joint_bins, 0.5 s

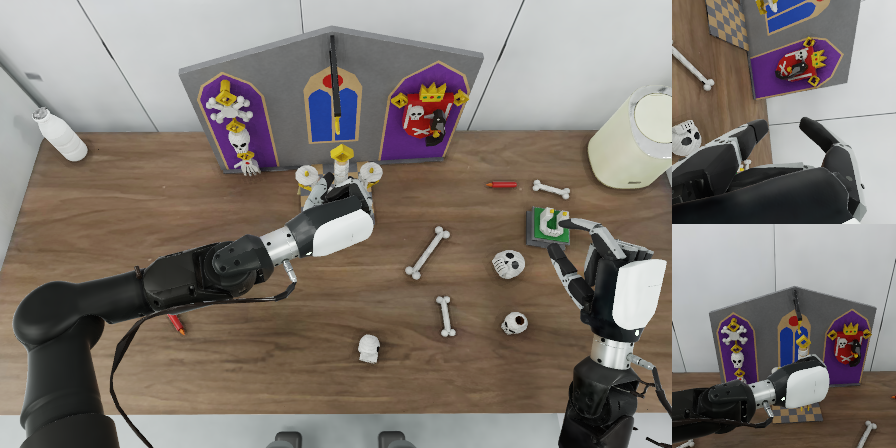R joints 6 -19 -22 -27 -37 -7 0, 396 -322 248, 83 41 -37, 45 -11 89, 30, tips -9 129 178, -6 180 173, -12 129 110, -34 125 105, -51 127 109. L joints -60 37 -71 -14 110 -4 -11, 513 -9 213, 96 6 -28, -2 -96 -28, 21, tips 52 135 169, 48 178 163, 41 131 105, 62 128 97, 78 128 96. Camera 149 0 849, 41 0 -91, -1 -100 0

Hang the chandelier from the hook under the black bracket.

128 128 128 128 128 128 128 94 128 128 128 128 128 128 128 128 128 128 128 128 128 128 128 127 128 128 131 127 129 131 0 128 128 128 128 128 128 128 128 128 128 128 128 128 128 128
